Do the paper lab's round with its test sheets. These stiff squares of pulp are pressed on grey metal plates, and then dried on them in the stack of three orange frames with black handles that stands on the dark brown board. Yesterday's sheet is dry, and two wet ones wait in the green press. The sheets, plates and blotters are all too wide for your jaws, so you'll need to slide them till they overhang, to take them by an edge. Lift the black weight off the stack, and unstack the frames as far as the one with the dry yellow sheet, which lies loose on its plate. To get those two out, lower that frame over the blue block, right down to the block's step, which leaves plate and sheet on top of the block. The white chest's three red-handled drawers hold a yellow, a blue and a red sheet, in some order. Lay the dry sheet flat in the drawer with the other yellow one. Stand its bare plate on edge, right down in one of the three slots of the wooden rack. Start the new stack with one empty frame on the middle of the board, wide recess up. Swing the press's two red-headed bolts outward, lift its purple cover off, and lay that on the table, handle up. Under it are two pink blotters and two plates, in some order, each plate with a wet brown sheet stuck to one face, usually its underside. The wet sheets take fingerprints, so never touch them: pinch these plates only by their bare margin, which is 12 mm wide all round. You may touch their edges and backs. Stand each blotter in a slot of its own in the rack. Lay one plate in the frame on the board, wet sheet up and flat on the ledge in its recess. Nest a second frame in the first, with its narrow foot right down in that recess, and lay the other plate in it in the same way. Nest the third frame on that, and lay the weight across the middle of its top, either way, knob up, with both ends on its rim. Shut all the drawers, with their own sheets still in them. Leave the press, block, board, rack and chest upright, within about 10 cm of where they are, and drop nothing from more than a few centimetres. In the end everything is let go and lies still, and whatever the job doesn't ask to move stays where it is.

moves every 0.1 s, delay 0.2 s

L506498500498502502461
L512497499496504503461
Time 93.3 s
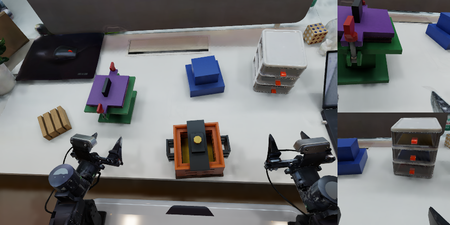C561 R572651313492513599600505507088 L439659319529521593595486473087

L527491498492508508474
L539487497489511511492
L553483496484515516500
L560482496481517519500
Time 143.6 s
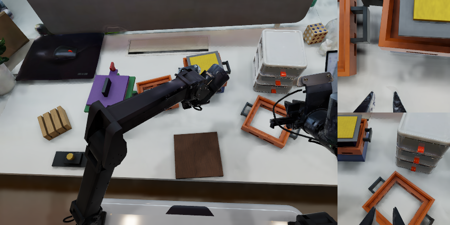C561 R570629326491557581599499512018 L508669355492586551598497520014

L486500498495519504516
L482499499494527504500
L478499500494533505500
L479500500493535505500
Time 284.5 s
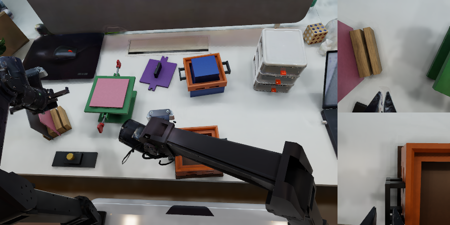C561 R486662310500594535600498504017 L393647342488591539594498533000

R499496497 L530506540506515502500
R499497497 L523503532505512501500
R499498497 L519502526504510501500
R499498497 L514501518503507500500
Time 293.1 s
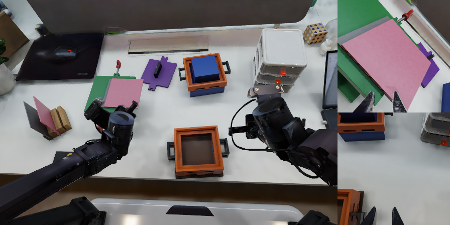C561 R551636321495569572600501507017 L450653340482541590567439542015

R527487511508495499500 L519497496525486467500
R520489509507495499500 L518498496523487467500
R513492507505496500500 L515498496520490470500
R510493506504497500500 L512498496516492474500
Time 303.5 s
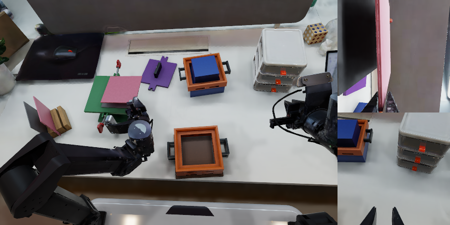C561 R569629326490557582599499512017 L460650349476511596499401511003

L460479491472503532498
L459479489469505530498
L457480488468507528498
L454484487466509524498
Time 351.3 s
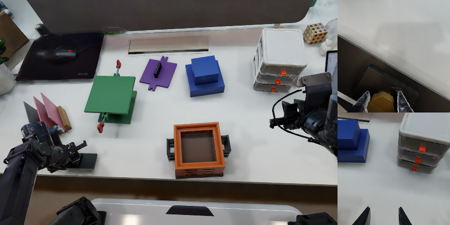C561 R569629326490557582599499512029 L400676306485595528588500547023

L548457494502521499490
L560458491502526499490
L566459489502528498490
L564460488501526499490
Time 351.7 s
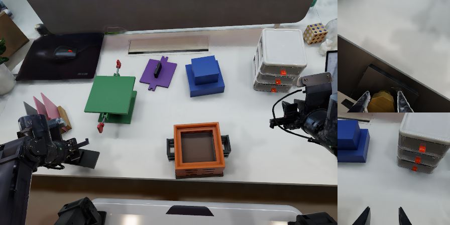C561 R569629326490557582599499512029 L411662305490594533596501529023

L564463491501525499490
L565466494502524499490
L568472500502524498490
L571476504502524498490
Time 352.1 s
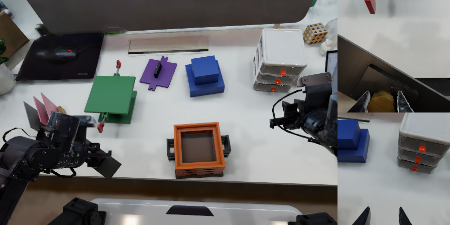C561 R569629326490557582599499512029 L436648299503594533599500490023

L573483511503523498490
L574488515504523498490
L576493521504524498490
L577495523504525497490
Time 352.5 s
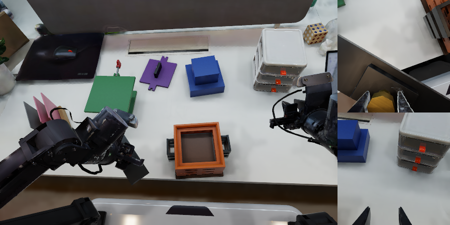C561 R569629326490557582599499512029 L462642298513595528590500457023

L576496522504525496490
L575495519503525496490
L567494517503522496490
L559494515503520496490
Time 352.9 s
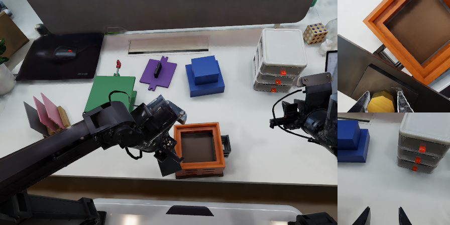C561 R569629326490557582599499512029 L489644304520595524574502433023

L542500511502515496490
L532506507502511496490
L518506504501506496490
L513503502502503495490
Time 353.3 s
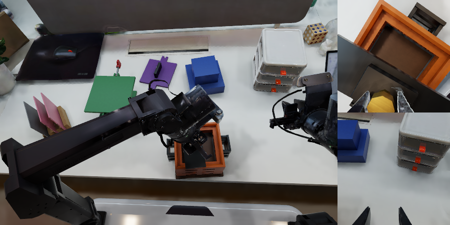C561 R569629326490557582599499512029 L507646308525595520558502419023

L508498502502502495490
L507494502502501496490
L507490502502501495490
L507490502502501495490
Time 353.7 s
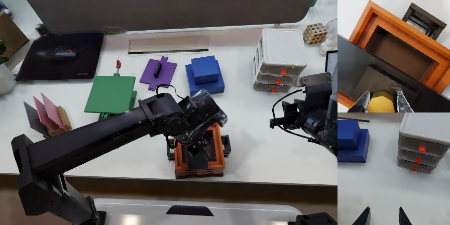C561 R569629326490557582599499512029 L509651308525595519555502417023

L507490502502501495490
L507490502502501495490
L507490502502501495490
L507490502502501495490
L506490501501501496490
L506490501501501496490
L505491501501501496490
L505493501501501497490
L505493501501500497490
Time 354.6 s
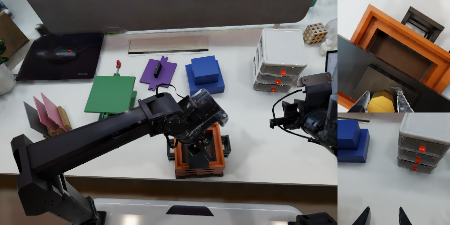C561 R569629326490557582599499512029 L509650309526595519555502416023

L504493501501500497490
L504492501501500497490
L504493501501501497490
L504493501501501497490
L505492501501500497490
L504493501501500497490
L504493501501500497490
L504493501501500497490
L504493501501500497490
L504493501501501497490
L504493501501501497490
L504493501501500497490
L505497501501500497490
L505500501501500497490
L505506501
L505511501
L505508502
L506502502501501497490
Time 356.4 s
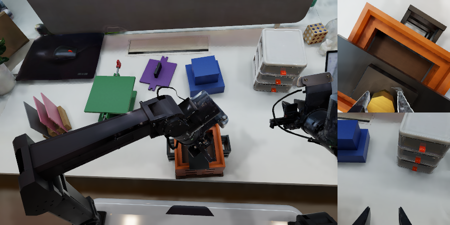C561 R569629326490557582599499512029 L510653308526595519555502416023

L506499502501501497490
L505499502
L505499502
L505499502
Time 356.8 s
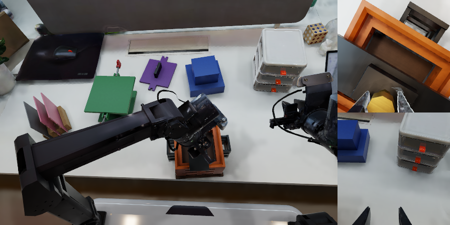C561 R569629326490557582599499512029 L510655308527595519554501416023

L505498502
L505499502
L504499502
L503499501
L503498501
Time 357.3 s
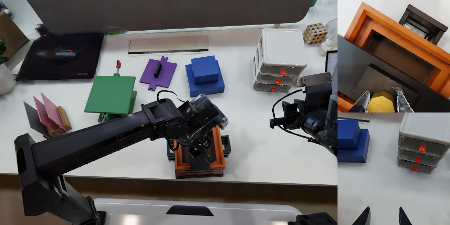C561 R569629326490557582599499512029 L510655309528594519554501416023

L503498501
L503499501
L503499501
L503498501
L503499501
L503499501
L503498501
L503499501
L503499501
L503498502
L503498502
L503499501
L503499501
L503498501
L503498502
L503499501
R500500500500500500510 L503499501501500499526
R500500500500500500510 L503498502501500499526
R500500500500500500506 L502499501500500499521
L499501498
L498501498
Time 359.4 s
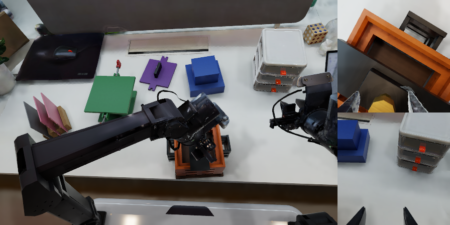C561 R569629326490557582599499512038 L511654309529593520554501416045

L498501498
L498501497
L497497497
L496493496
L494480494498500502500
L492470493498500502500
L491464492498500502500
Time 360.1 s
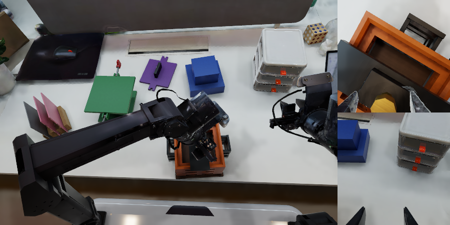C561 R569629326490557582599499512039 L511652310530593521554501416047

L489464491498500503500
L490470491498500503500
L490478492497500503500
L492489493497500504500
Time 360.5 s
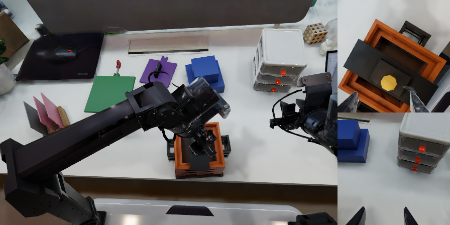C561 R569629326490557582599499512039 L510637309531593521554501416047

L494494494497500503500
L495499495498500503500
L496502496498500502500
L497503497
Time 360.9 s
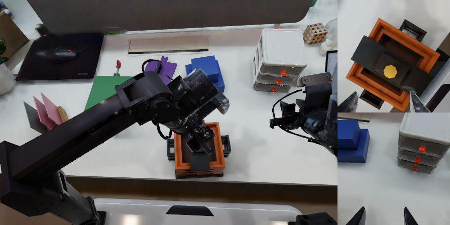C561 R569629326490557582599499512039 L508631308530593521554501416047

L498503497
L498503497
L497503497
L498503497
L498503497
L497503497
L497503497
L498503497
L498503497
L497503497
L498503497
L498503497
L497503497
L497503497
L498503497
L498503497
L498503497
L497503497
L497503497
L498503497
L498503497
L498503497
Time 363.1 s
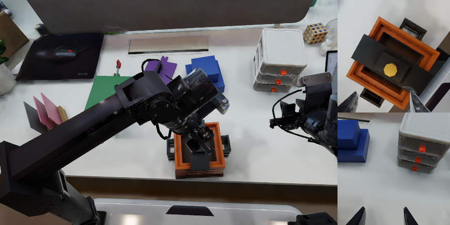C561 R569629326490557582599499512039 L508631307529593520554502416047

L498503497
L498502497
L499502498
L499501498
L499501498
L499501498
L499501498
L499501498
L499501498
hold
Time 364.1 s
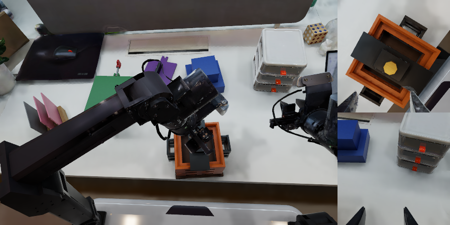C561 R569629326490557582599499512039 L507632307528594520554502416047

done
